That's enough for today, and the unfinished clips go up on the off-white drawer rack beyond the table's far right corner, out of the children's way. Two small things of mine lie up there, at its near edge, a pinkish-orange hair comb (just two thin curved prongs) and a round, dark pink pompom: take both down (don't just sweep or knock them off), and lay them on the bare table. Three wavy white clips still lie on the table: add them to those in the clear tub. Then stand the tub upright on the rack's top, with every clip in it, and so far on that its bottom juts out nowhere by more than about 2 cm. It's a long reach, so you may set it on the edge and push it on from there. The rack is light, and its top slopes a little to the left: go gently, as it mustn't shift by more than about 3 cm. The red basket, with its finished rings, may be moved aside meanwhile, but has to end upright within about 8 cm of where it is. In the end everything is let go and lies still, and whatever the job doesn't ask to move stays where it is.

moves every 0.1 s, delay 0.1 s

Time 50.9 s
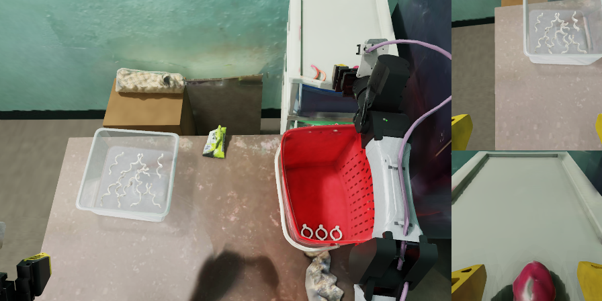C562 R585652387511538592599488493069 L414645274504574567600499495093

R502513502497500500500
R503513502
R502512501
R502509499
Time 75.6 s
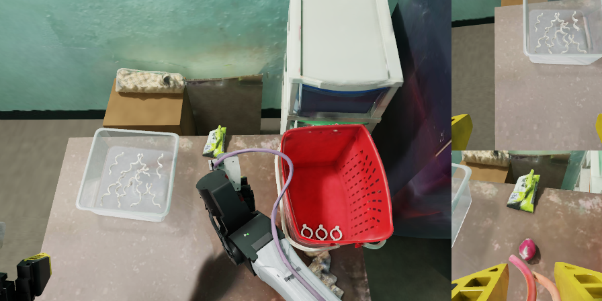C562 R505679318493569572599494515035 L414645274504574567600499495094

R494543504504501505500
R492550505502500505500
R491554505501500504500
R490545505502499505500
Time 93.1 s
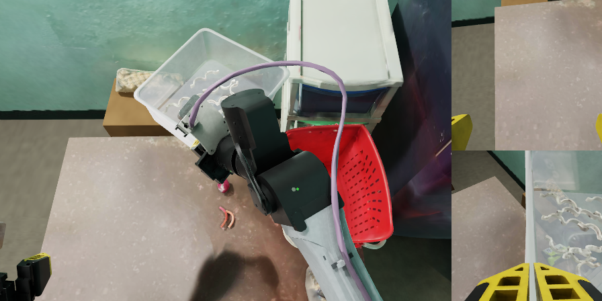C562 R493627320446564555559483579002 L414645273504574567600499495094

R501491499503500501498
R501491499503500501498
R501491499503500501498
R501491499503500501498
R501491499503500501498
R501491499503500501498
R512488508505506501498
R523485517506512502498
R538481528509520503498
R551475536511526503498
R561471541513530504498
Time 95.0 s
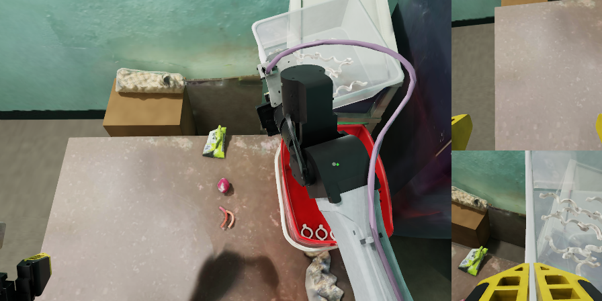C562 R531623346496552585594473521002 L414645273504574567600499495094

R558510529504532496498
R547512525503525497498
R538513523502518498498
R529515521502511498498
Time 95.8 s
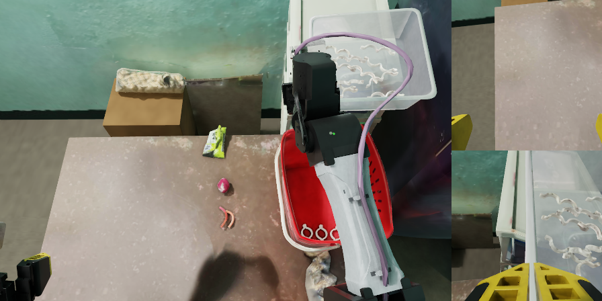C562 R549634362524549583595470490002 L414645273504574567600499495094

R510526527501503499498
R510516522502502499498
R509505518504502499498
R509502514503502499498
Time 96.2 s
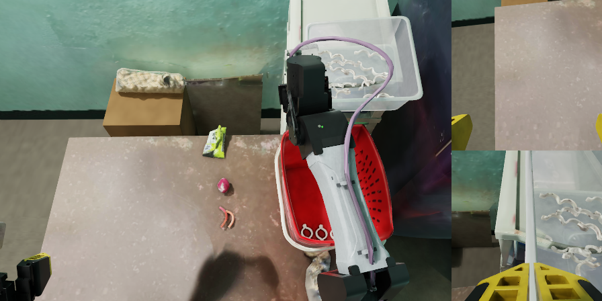C562 R550643368526551582595469489002 L414645273504574567600499495094

R508504513503501499498
R508507513
R508509512
R508513514
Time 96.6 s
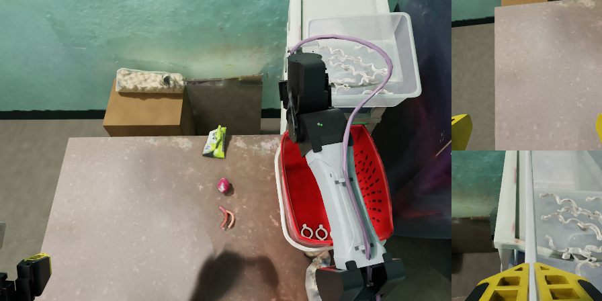C562 R550643371526549584595470488002 L414645273504574567600499495094

R508514514
R508514511
R508514507497501498498
R509510503497501498498
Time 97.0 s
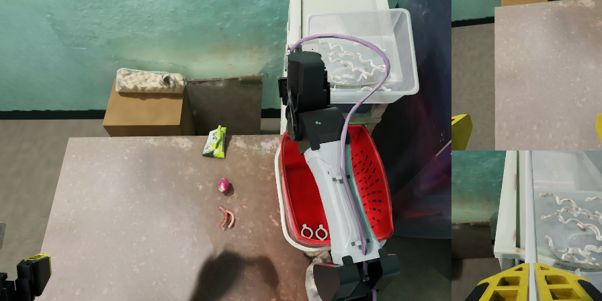C562 R550643373525546585595471487002 L414645273504574567600499495094

R509505501498501498498
R509501498498501498498
R509496496
R509496496
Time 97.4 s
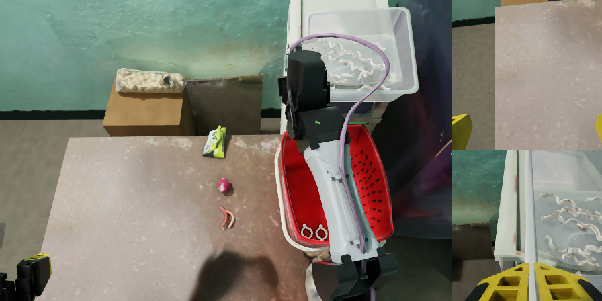C562 R550643374525546585595471487002 L414645273504574567600499495094

R509497497
R509500499
R508504500
R508504501
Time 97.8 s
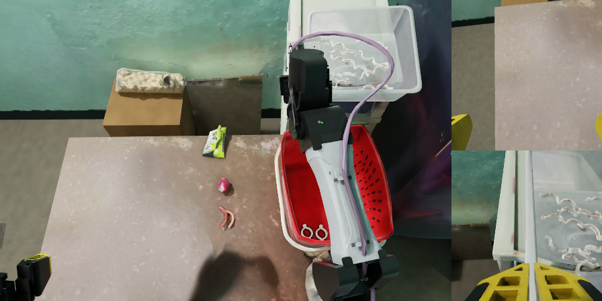C562 R551641373525546585595471487002 L414645273504574567600499495094

R508504501
R508503501
R508503501
R508503501
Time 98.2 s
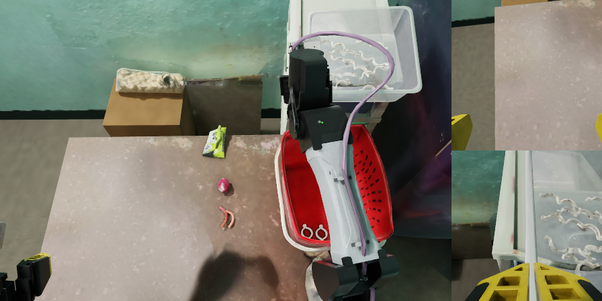C562 R551641373526546585595471487002 L414645273504574567600499495094

R507503501
R507503501
R507503501
R507502501
R507503501
R507503501500501498514
R507502501500501498508
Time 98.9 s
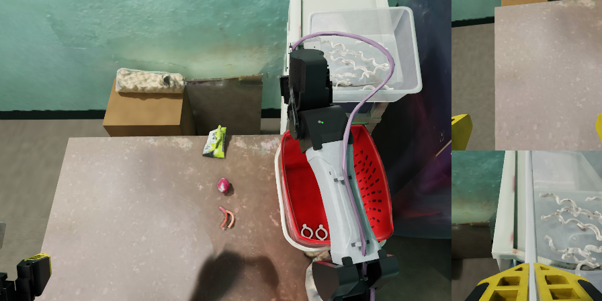C562 R551642373526546585595471487004 L414645273504574567600499495094

R507497500501501499518
R508489497502501499510
R508480497505501500509
R508471496508502501500
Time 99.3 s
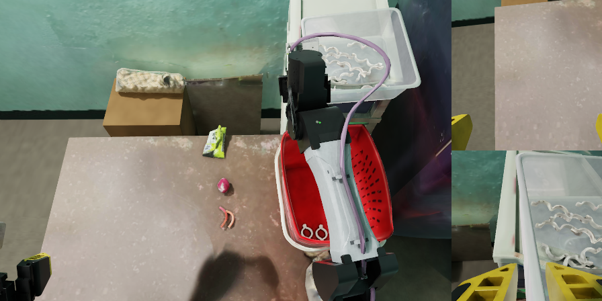C562 R550642374525544586595471487022 L414645273504574567600499495094

R508461496511502501500
R508453496514502502500
R508449497516502502505
R508444497518502503506
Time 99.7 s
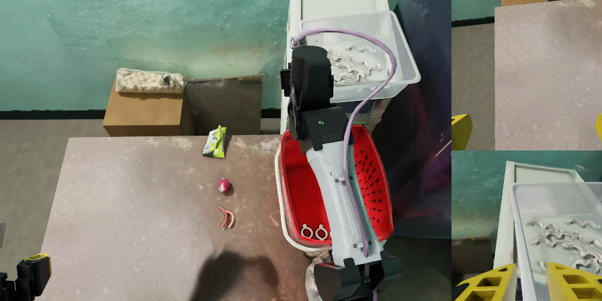C562 R550634375524535590595475484024 L414645273504574567600499495094

R508455496514502502500
R509465494510502501500
R509474493506502501500
R509479493504502500500
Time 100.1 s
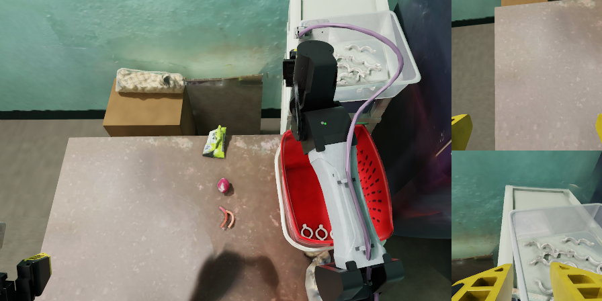C562 R550626376524527593596478482028 L414645273504574567600499495094

R509484493
R509486494
R509486494
R509486494
R509486494
R509486494
R508486494
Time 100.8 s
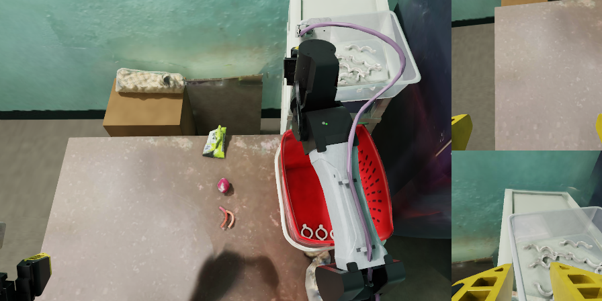C562 R551626376524526593596478481028 L414645273504574567600499495094

R506487494
R503489495
R502491496
R502492496
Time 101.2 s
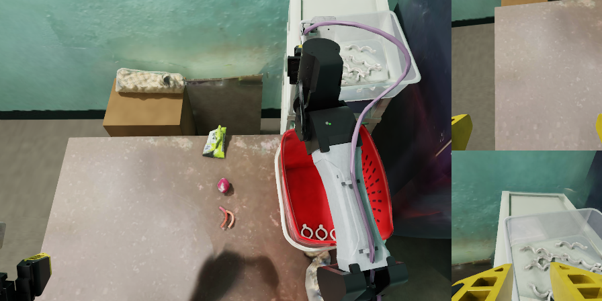C562 R552624375525525593596479480028 L414645273504574567600499495094

R502493496
R502494496
R502494496
R502494497
R502495497
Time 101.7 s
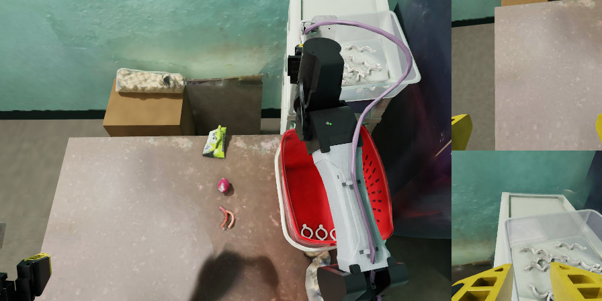C562 R552623375525525594596479480028 L414645273504574567600499495094

R502496497
R502498497
R502498498
R502498498
R502499498
R502498498
R502499498
R502498498
R502498498
R502498498
R502498498
R502499493499499500500
R502498487
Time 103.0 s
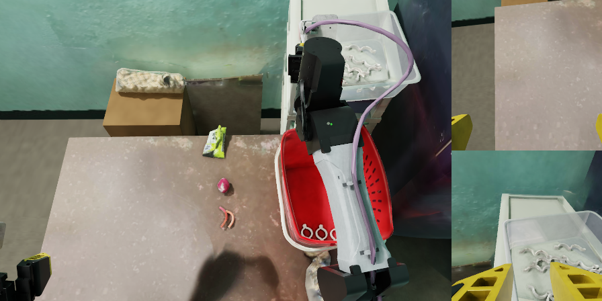C562 R552623375525524594596479480028 L414645273504574567600499495094

R502498480499497501500
R500493477501496501500
R499492469502494502508
R498494463502492503508
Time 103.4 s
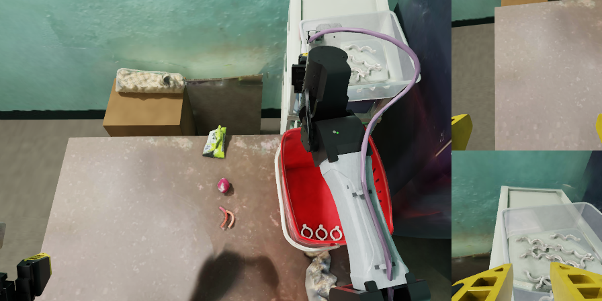C562 R553623367523527593596478482031 L414645273504574567600499495094

R502503456500491504512
R507507454501490504508
R519523467501493505517
R528537482502496505514
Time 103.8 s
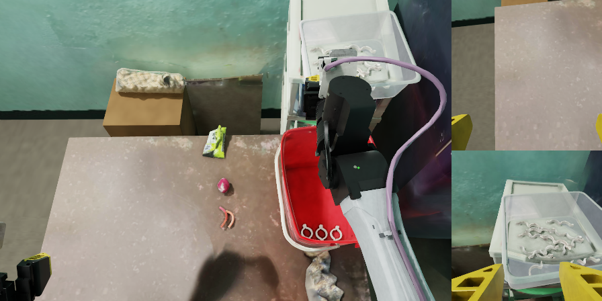C562 R558624350517529594598481489047 L414645273504574567600499495094

R532548497502497505519
R533556502501498505512
R525546506502497504513
R518531507504497504507
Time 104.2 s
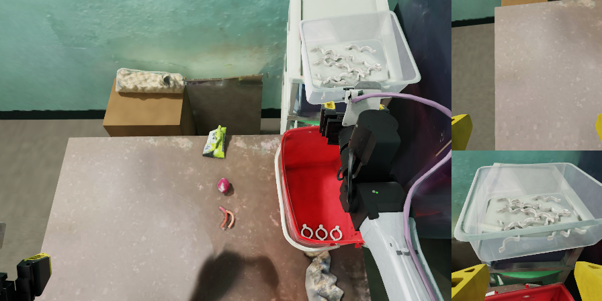C562 R572642348519532593598484486068 L414645273504574567600499495094

R507517515505496503500
R501517521504496503500
R498523523501496502500
R498527523498497502500
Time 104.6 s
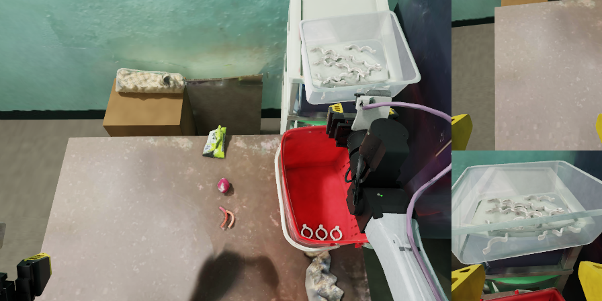C562 R575643351517526595598486487071 L414645273504574567600499495094

R498520517498498502500
R498510512
R498506508
R498507507
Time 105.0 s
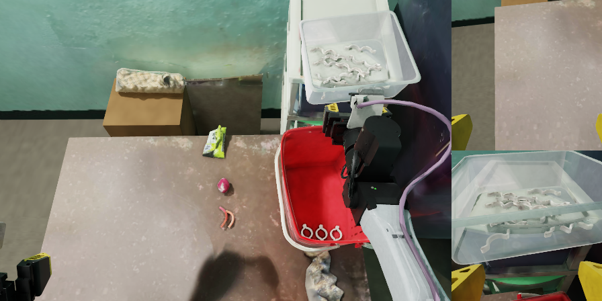C562 R575646354516527595598486487071 L414645273504574567600499495094

R498510507
R498511507
R498511506
R498510505
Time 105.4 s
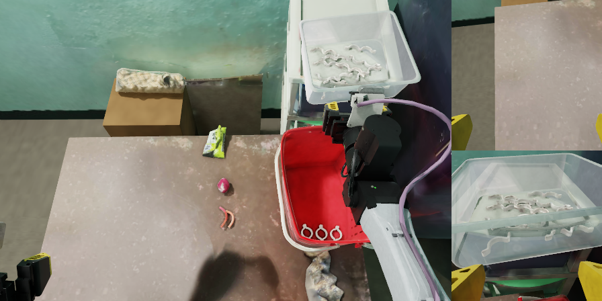C562 R574646354516527595598486487071 L414645273504574567600499495094

R499509505
R499509505
R498509505
R499510505
R499510505
R499511511
R499512518
R499513524
R500515525
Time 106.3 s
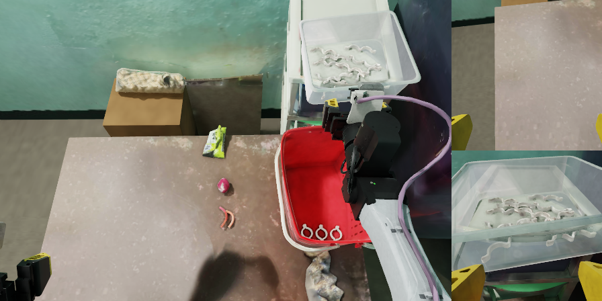C562 R574645358516526595598486487071 L414645273504574567600499495094

R500516524497499501500
R499517523497499501500
R499518522496499501500
R500520523495499502500
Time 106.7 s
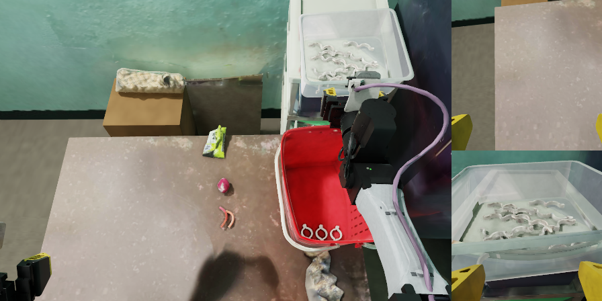C562 R575645365516524596598487487071 L414645273504574567600499495094

R499520523495499502500
R499521523495499502500
R500523522495499501500
R500524521494499501500
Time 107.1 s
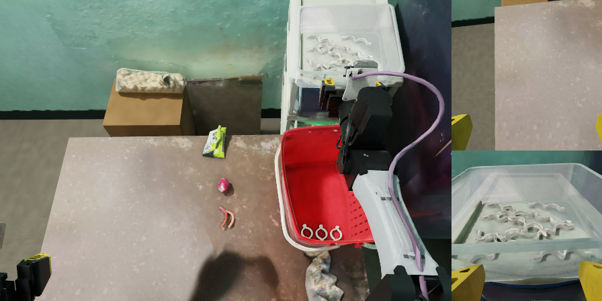C562 R575645372515523596598487488071 L414645273504574567600499495094

R500524516494499501500
R499523514494500501500
R499523512494500501500
R499522512495500501500
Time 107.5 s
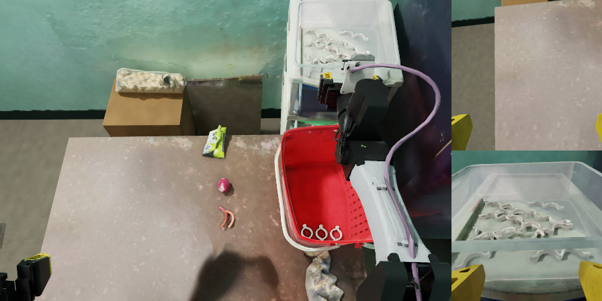C562 R575646376515524596598487488071 L414645273504574567600499495094

R499523512495499501500
R499523512494499501500
R498523512494499501500
R499523510494499501500
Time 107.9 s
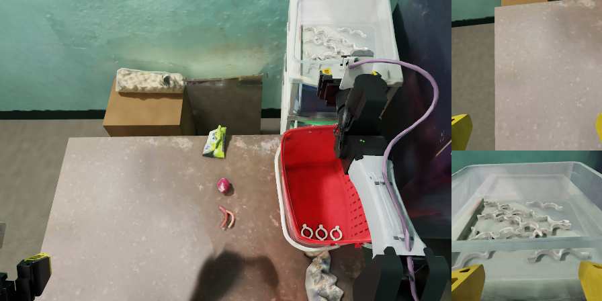C562 R575646379515524596598487488071 L414645273504574567600499495094

R499523507494499501500
R499523505494499501500
R499523504495500501500
R499523504495500501500
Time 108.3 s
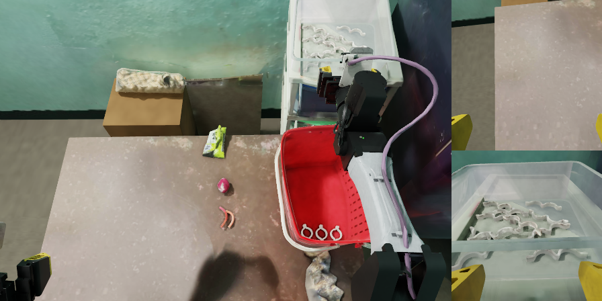C562 R575646380515524596598487488071 L414645273504574567600499495094

R499523504495500501500
R499523504495499501500
R498523504495499501500
R498523504495499501500
R499523504495499501500
R499523504495499501500
R499523504495500501500
R499523504495500501500
R499523504495500501500
R500500500500500500500
hold
hold
hold
hold
R500500500
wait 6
R499497486
R498494473
R495487458
R493471450503500500500
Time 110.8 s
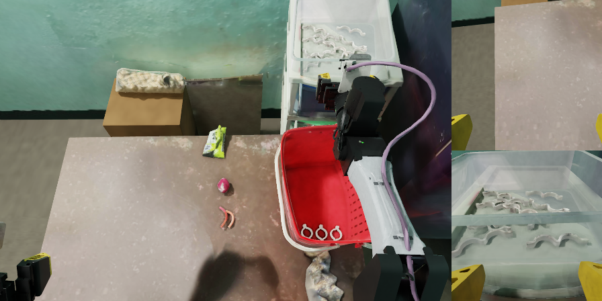C562 R575651374515530594598486489072 L414645273504574567600499495094

R490452445506499502510
R488446443505498504510
R487449445503497505515
R486460447499497506509
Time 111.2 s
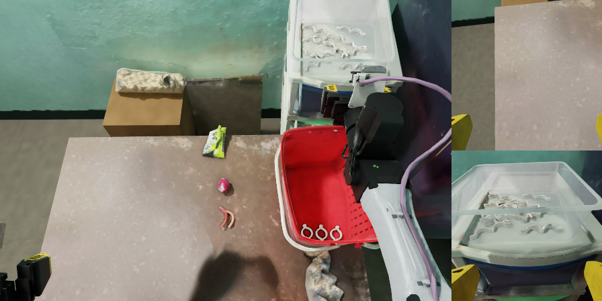C562 R574634358515524596599489487084 L414645273504574567600499495094

R486480457496497506509
R486495466493496506505
R486506476492497504500
R487511481492497503500
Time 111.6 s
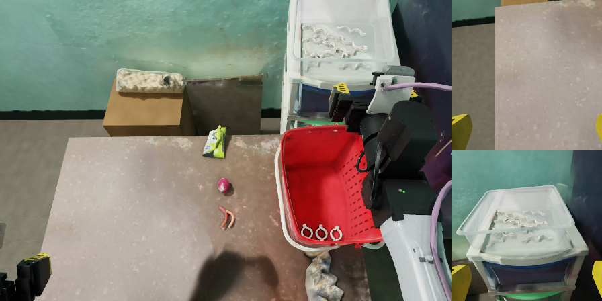C562 R573623347513523597599493489093 L414645273504574567600499495094

R489512486493498502500
R491510489495498501500
R492508492497498501500
R492507493497498501500
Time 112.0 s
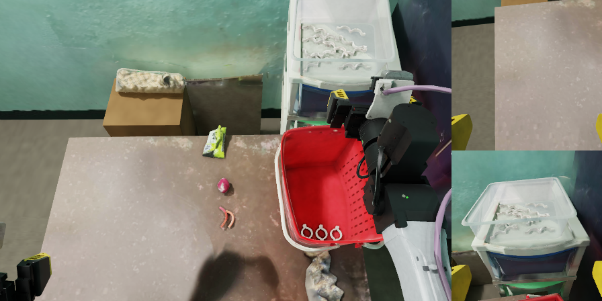C562 R572624345512526596599494489093 L414645273504574567600499495094

R492506493498498501500
R492504493
R492504493
R492503494
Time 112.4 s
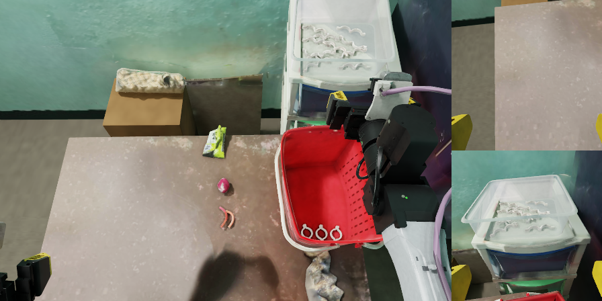C562 R572625345512527596599493490093 L414645273504574567600499495094

R492502494
R492502494
R492502494
R492502494
R492502494
R492502494
R493502494
R496502496
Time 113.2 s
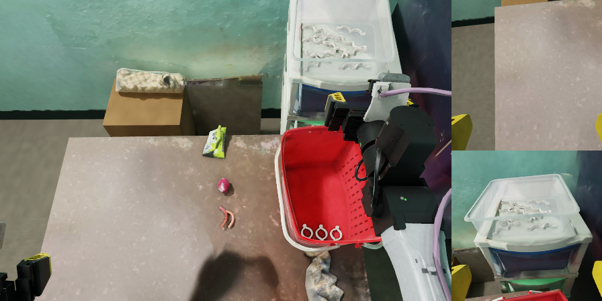C562 R570625344510527596599494491093 L414645273504574567600499495094

R499502498
R500504500
R500504500
R500504500
R500504500
R500504500
R500504500
R500503500
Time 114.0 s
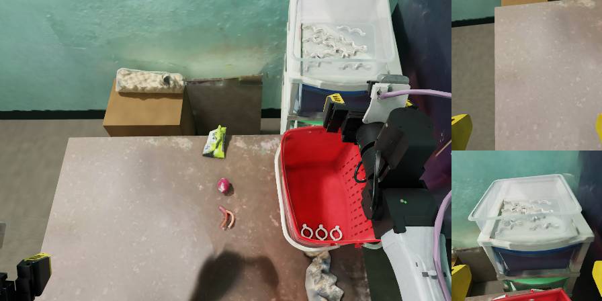C562 R570625343510527596599494491093 L414645273504574567600499495094

R500502500
hold
hold
hold
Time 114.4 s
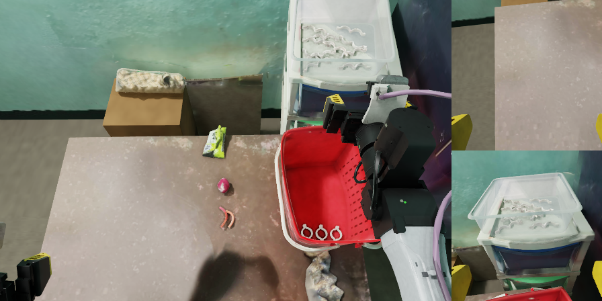C562 R570625343510528595599494491093 L414645273504574567600499495094

hold
hold
hold
hold
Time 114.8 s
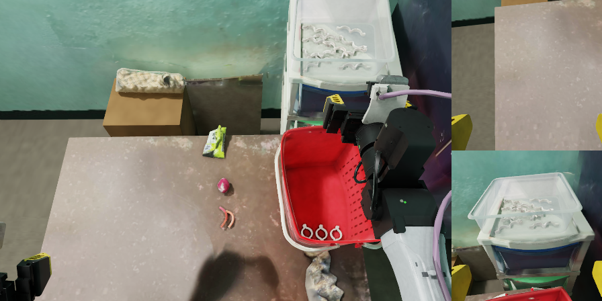C562 R570625343510528595599494491093 L414645273504574567600499495094

hold
hold
hold
hold
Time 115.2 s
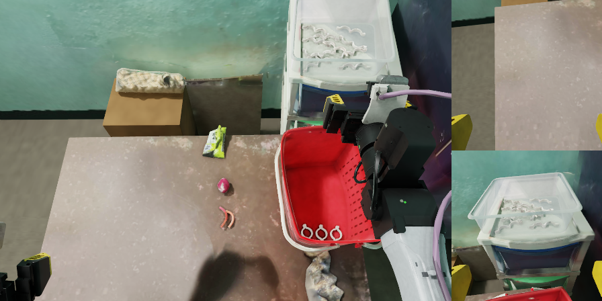C562 R570625343510528595599494491093 L414645273504574567600499495094

hold
hold
hold
hold
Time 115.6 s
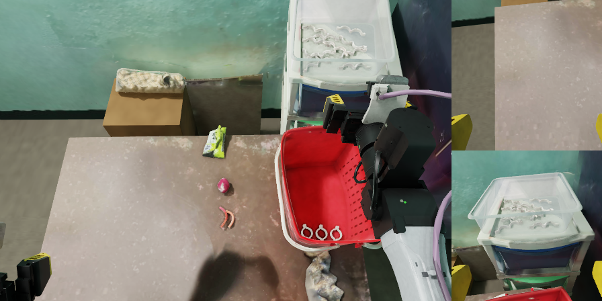C562 R570625343510528595599494491093 L414645273504574567600499495094

done
